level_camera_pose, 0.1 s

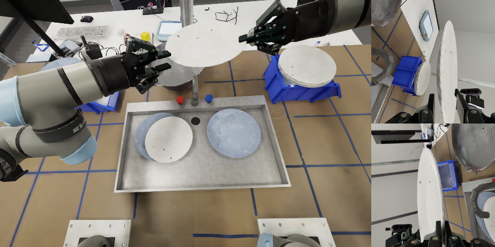R 143 280 371, -92 37 13, 35 92 -16, 6. L -68 278 305, 78 27 57, 14 -96 26, 30. Camera 687, -5 91 41, 100 6 0
R536570343408537513535592484006 L483569326578527557514404526030

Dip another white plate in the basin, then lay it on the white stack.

R536570343408537514535592484000 L483569326578527557514404526031
